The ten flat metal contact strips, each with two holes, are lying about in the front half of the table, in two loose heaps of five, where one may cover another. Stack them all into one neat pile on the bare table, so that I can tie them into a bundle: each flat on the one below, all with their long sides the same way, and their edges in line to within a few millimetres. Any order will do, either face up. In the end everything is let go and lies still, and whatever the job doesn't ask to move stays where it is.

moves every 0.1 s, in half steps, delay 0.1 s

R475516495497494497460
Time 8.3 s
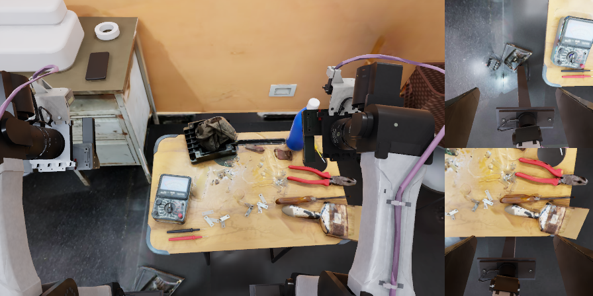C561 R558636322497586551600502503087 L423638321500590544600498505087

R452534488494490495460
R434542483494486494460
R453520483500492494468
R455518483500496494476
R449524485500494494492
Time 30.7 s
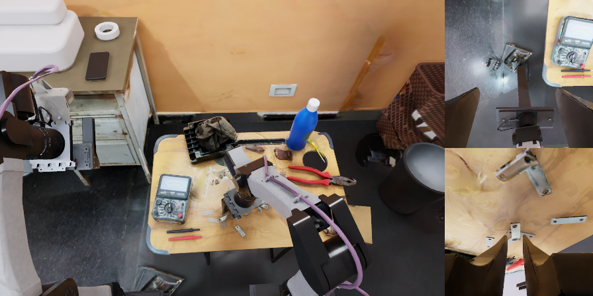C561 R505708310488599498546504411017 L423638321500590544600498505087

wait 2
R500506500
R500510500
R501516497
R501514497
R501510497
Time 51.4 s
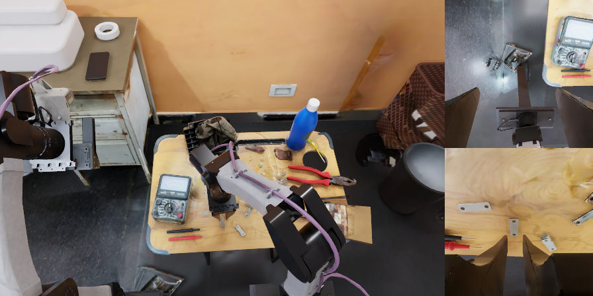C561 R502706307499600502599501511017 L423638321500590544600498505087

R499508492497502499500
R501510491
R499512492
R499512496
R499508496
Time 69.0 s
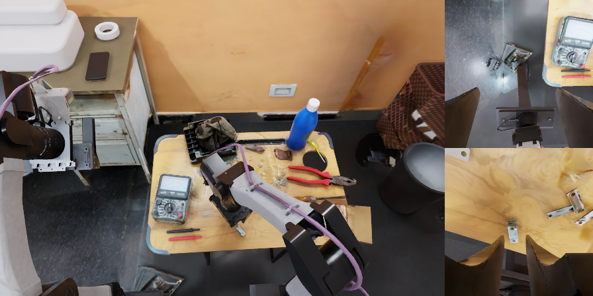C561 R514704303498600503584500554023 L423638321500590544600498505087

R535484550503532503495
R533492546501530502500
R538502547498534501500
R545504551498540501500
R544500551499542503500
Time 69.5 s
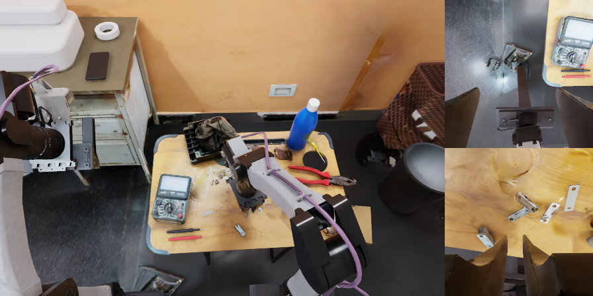C561 R523704312498600504595500531017 L423638321500590544600498505087

R525494538501530502500
R522494537503530503500
R521494533503532501500
R518494530501528502500
R510502518501520502500
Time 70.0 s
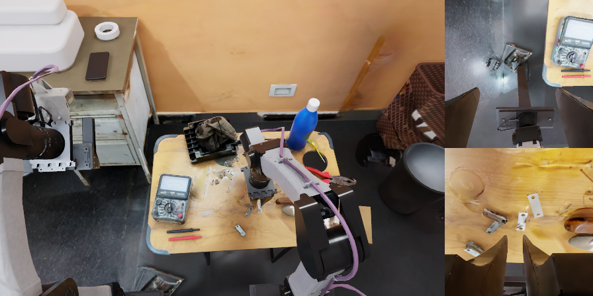C561 R529704318499600504599501510017 L423638321500590544600498505087

R504508507498510501500
R506512498496506501500
R507514496496504499500
R508518491496504499500
R508518491
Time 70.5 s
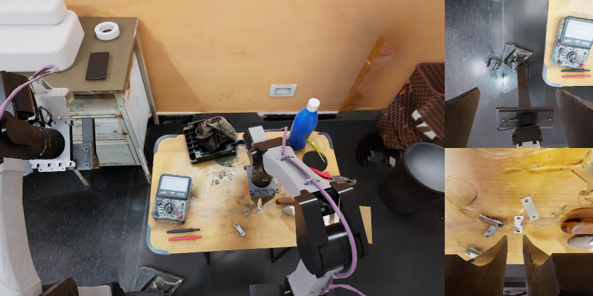C561 R530705318499600503600500506017 L423638321500590544600498505087

R506520494
R506518498
R504514499
R504510499
R504508499
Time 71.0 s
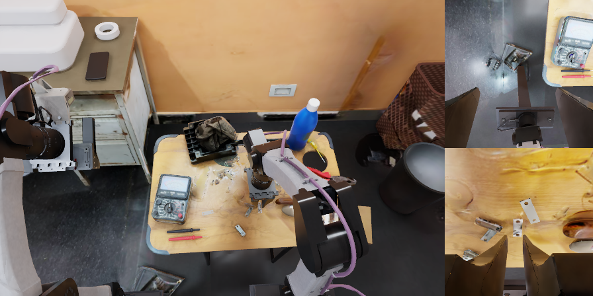C561 R530707317500600502600500505017 L423638321500590544600498505087

R504508499
R504508499
R504506499
R503504501
hold
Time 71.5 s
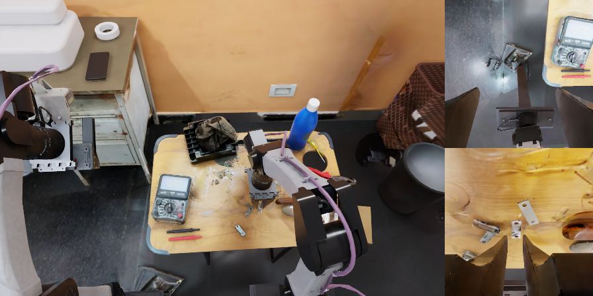C561 R531708317500600501600500504017 L423638321500590544600498505087

hold
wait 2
R500506500
R501512497
R503514495
R502512493
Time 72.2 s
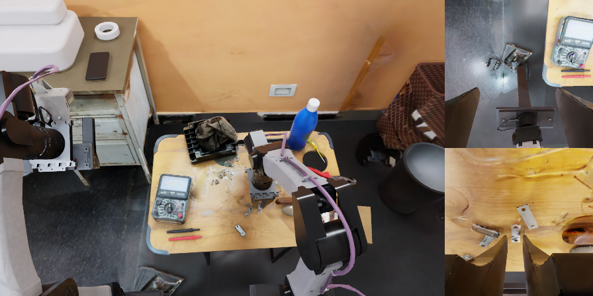C561 R531710317500600502600500504017 L423638321500590544600498505087

R499510498
R499506498
hold
hold
hold
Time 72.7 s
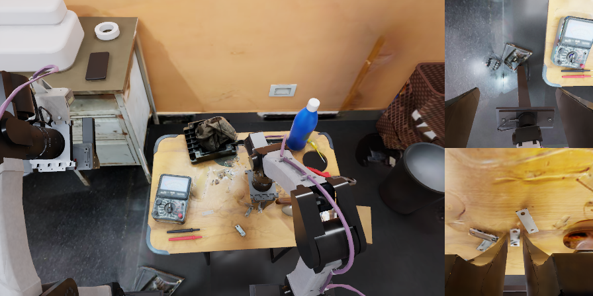C561 R531711317500600501600500504017 L423638321500590544600498505087

R499500498498500501483
R499500498498500501483
R497500497498500501491
R497500497498500501491
R497500499498500501491
R494482514505500503491
R490462528514500504491
R481436521514486504491
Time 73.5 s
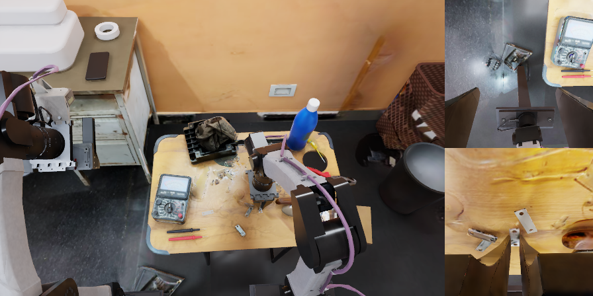C561 R531711317500600501600500504009 L423638321500590544600498505087

R476410512514472504491
R463420489516462503491
R450440474516456503491
R460462473511464503491
R467484456504464499491
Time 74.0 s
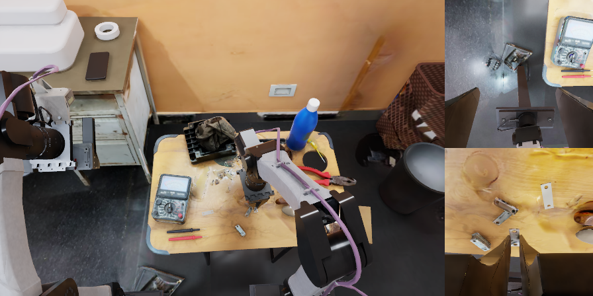C561 R525702314498600504598501519009 L423638321500590544600498505087

R468494445501462497491
R477490459502468499491
R476484470506468500491
R474482472508464499491
R478482476508468499491
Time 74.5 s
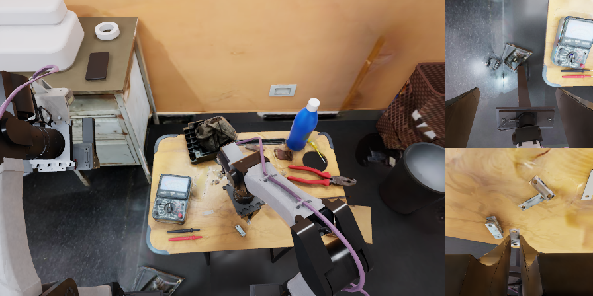C561 R519703305498600501592501538009 L423638321500590544600498505087

R481482479508468499491
R484484482506468500491
R486484483506468500491
R495492491506478500491
R501498497506486498491
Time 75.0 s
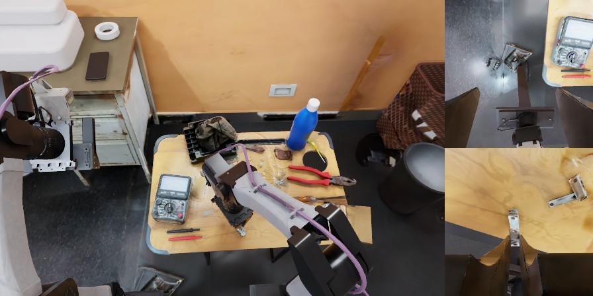C561 R515703300498600500584501555009 L423638321500590544600498505087

R504500499504492499491
R503504501504492499491
R501508504504494499491
R501508504504494499491
R501508504503494497491
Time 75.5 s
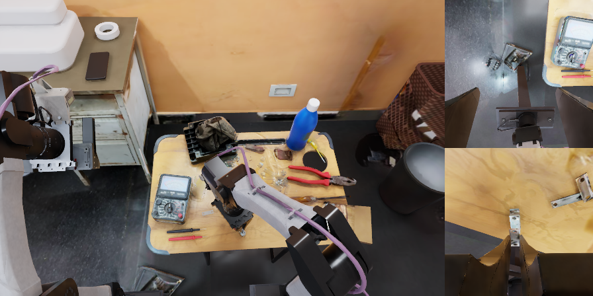C561 R515704299499600499583501556009 L423638321500590544600498505087

R501506504503494497491
R501502504504494499491
R501500504504494499491
R499498504504494499491
R500498506504494499491
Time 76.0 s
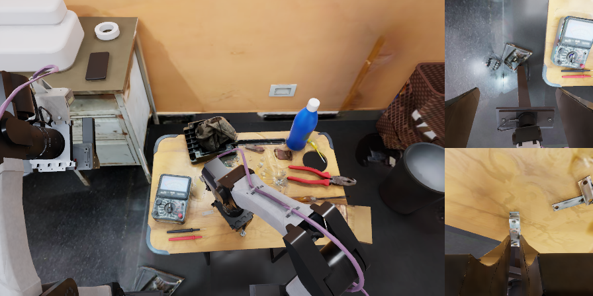C561 R516706299500600499583501556009 L423638321500590544600498505087

R500496506506494498491
R499496504504494499491
R499496504
R501496504
R499496504
R499496504
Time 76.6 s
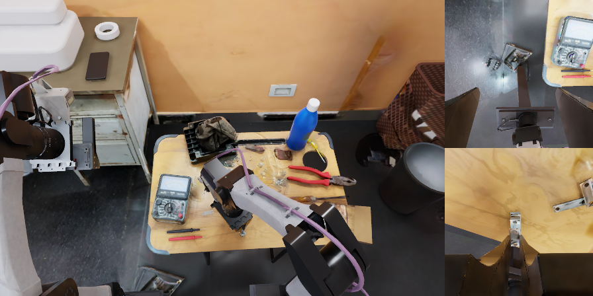C561 R515706299500600499581501559009 L423638321500590544600498505087

R499496504
R499498504
R499498503
R499498503
R499502503
R497508503
R498510501
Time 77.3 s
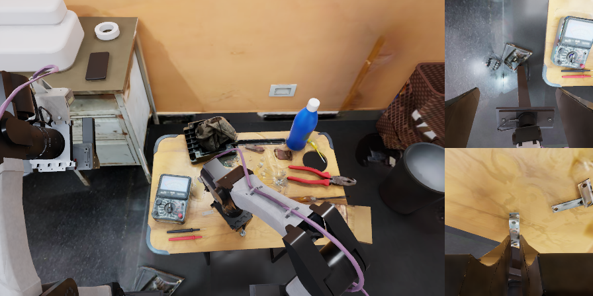C561 R515706299500600500581500559009 L423638321500590544600498505087

R501512497
R505510494
R506510492
R506510492
R506510492
R506510492
R506510492
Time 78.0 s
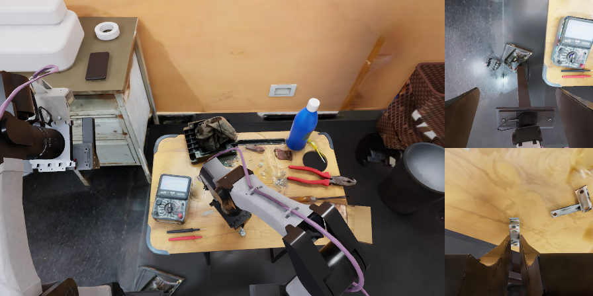C561 R515706300499600501581500559009 L423638321500590544600498505087

R504508492
R503504495
hold
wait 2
R500500500500500500516
R500500500500500500516
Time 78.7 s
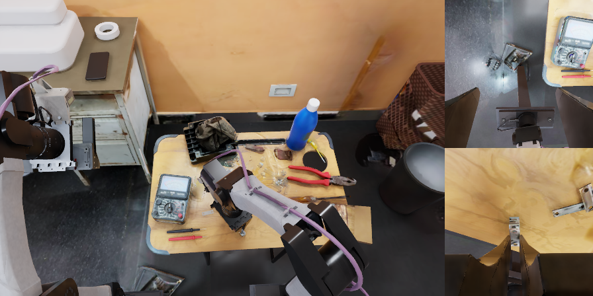C561 R515707299500600500581500559009 L423638321500590544600498505087

R500500500500500500513
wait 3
R491482511506500506500
R482464523514500510500
R491454532514506510500
R501442542513510508500
R520452563511514507492
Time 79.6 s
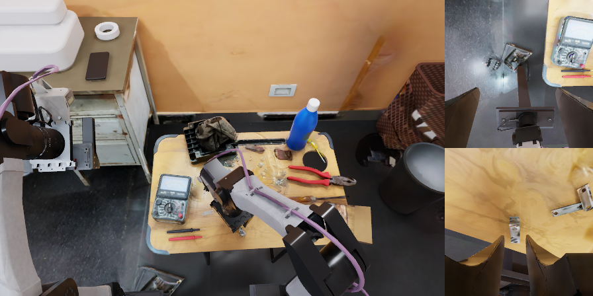C561 R515706300499600502581500559024 L423638321500590544600498505087

R537468576508514504492
R542480573505510503495
R545492570500508500500
R550498570497508499500
R537496557500506500500
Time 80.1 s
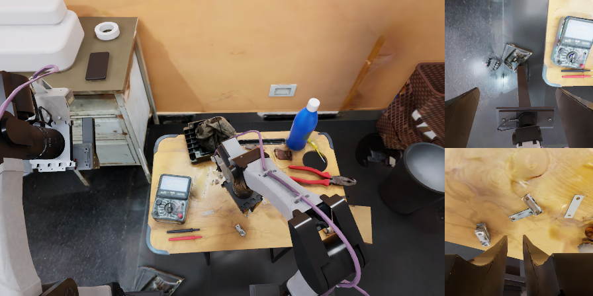C561 R522703312498600503587500550017 L423638321500590544600498505087

R535492556503508501500
R535490558503508503500
R527488552505508503500
R527490544503508501500
R522490541503508501500
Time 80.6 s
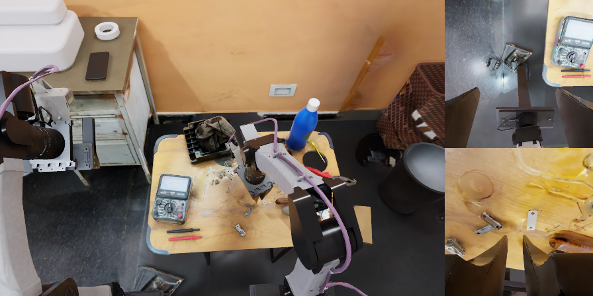C561 R530705321499600503590500544017 L423638321500590544600498505087

R522490541503508501500
R518498524501508502500
R512502511
R507504502498502501500
R507508496
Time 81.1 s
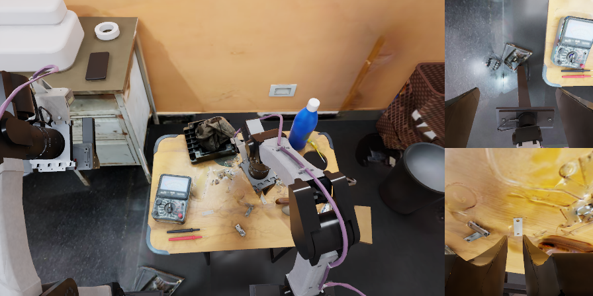C561 R532705325499600502591500541017 L423638321500590544600498505087

R508512493
R508512493496502501500
R507512496
R506512500
R506510498
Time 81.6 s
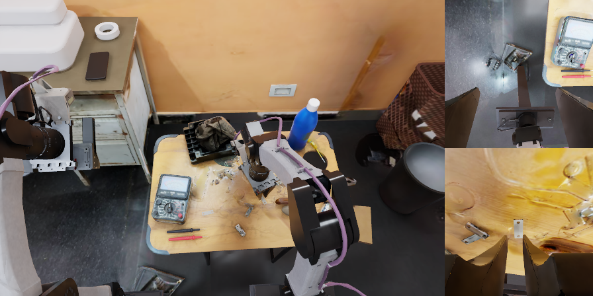C561 R533707324499600501591500542017 L423638321500590544600498505087

R506506500
R504502501
R504500501
R504500501
R504500501
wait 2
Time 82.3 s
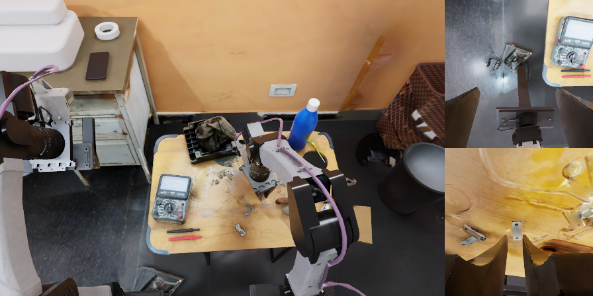C561 R533708324500600501591500541017 L423638321500590544600498505087

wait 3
R500506500
R500512500
R500516500
R499514498
R499510498
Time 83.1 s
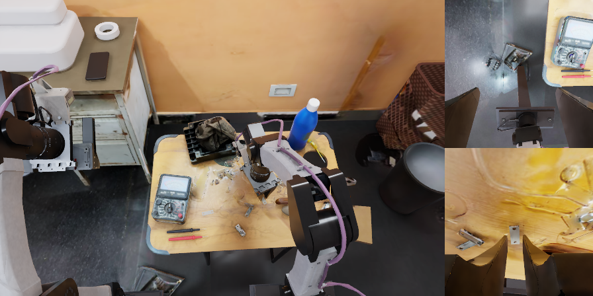C561 R534710324500600501591500541017 L423638321500590544600498505087

R500506500
hold
hold
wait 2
R497500499500500500483
R497500499500500500483
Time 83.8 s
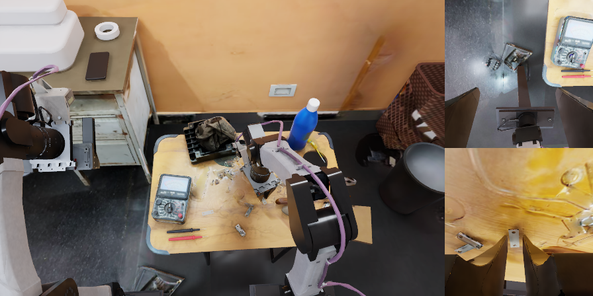C561 R534711324500600501591500541017 L423638321500590544600498505087

R497500499500500500491
R497500499500500500491
R497500499500500500491
R494480514507500502491
R493460530514500504491
R485432517514496504491
R477406505514490504491
R463414482514488504491
R448436468514486504491
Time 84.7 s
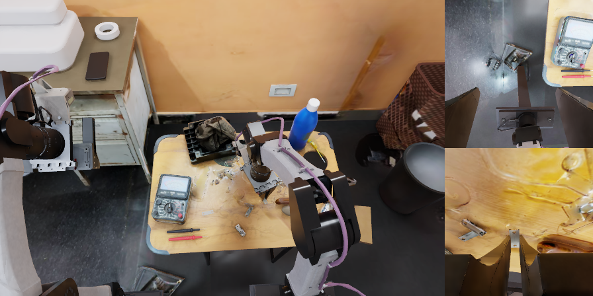C561 R533706323500600501591500542009 L423638321500590544600498505087

R447458452509488503491
R455480430500492500491
R457488425500494500491
R464488440500496500491
R464484446503496501491
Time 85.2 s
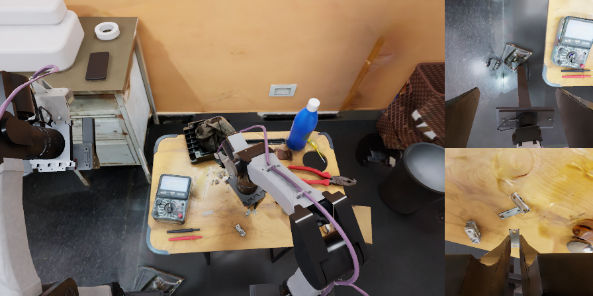C561 R523702312499600502585500553009 L423638321500590544600498505087

R462484453505496503491
R470482463505496503491
R473482467505496503491
R476484470505496503491
R478484469505496503491
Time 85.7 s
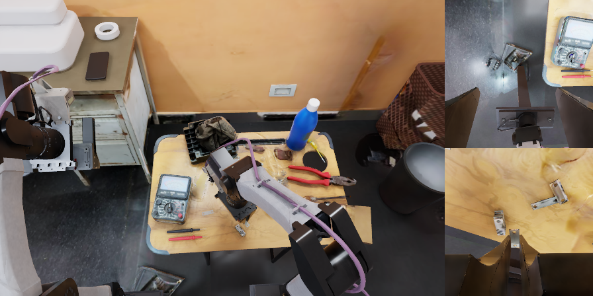C561 R517702303499600501582500558009 L423638321500590544600498505087

R484482482
R491490492503502501491
R497498497
R499504496502502499491
R499508496499502498491
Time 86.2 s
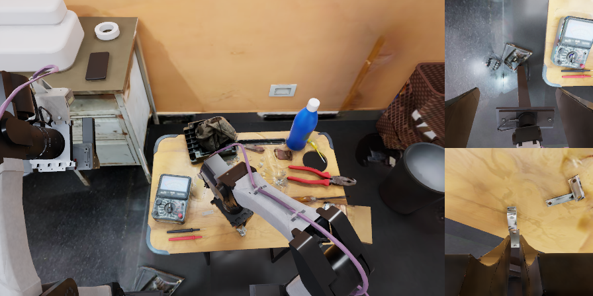C561 R516702300499600501580500559009 L423638321500590544600498505087

R497510497
R496512499
R497510497
R497504499
hold
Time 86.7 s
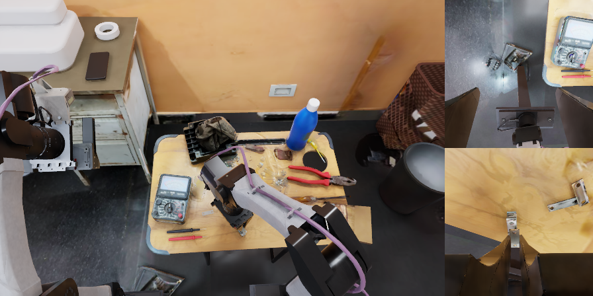C561 R516705300500600500581500559009 L423638321500590544600498505087

R496498499
R496498499
R496498499
hold
hold
hold
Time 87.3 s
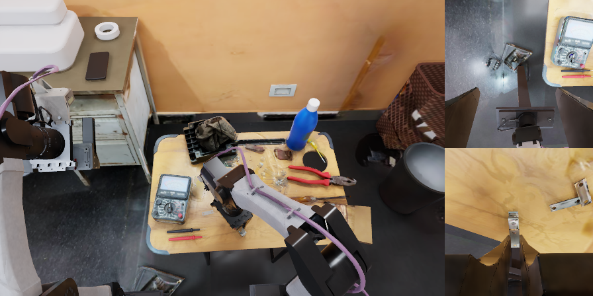C561 R515705300500600500581500559009 L423638321500590544600498505087

hold
hold
R499504503
R497510503
R498512501
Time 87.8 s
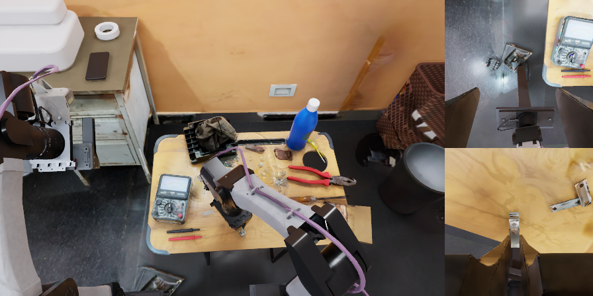C561 R515705300499600501581500559009 L423638321500590544600498505087

R503514497
R505510494
R505506494
R503504497
R503504497
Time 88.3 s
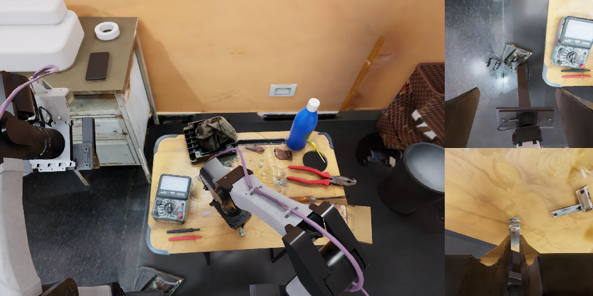C561 R515706300499600501581500559009 L423638321500590544600498505087

R503504497
R503504497
R501502497
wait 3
R500500500500500500516
R500500500500500500516
R500500500500500500513
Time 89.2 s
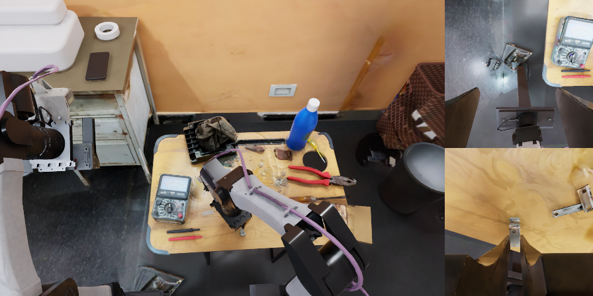C561 R515707300499600501581500559017 L423638321500590544600498505087

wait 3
R491482511506500505500
R483464524511500509500
R488454529511514509500
R494442533511530509500
R496450528507574510492
R495460525506614513492
